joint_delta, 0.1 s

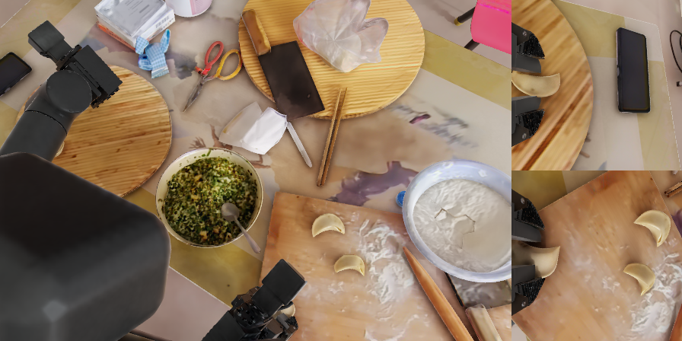R joints 32 -15 28 -130 -53 25 -75, 214 -142 46, 41 -23 -88, -49 -87 0, 27. L joints -31 13 -7 -58 64 16 79, 506 425 37, 6 59 -80, 94 -31 -16, 27. Camera 52 -149 995, 40 11 -91, 28 -96 0

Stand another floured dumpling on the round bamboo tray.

R500502499499500500498525 L498498499504495493502525
